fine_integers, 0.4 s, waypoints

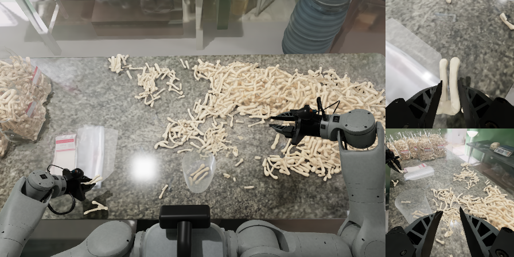R 398 -294 371, 38 75 -54, 89 -45 0, 32. L 262 401 110, 30 -36 -88, -77 -63 0, 26. Camera -23 -37 1195, 44 2 -90, 0 -100 -2
39775,-29361,37099,-20293,-12507,-11128,3238,26242,40079,11041,25895,-12255,6458,2577

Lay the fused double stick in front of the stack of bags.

39777,-29355,37082,-20298,-12508,-11119,3328,20493,47024,5834,24844,-13801,6230,2406
